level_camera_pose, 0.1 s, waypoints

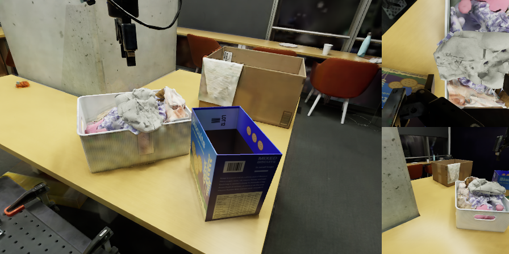R -164 182 638, 2 100 -2, -39 3 92, 88. Camera 542, 4 51 86, 100 -7 0
R459545410502600498461503592088

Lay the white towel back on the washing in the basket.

R459546410500600499460500592088
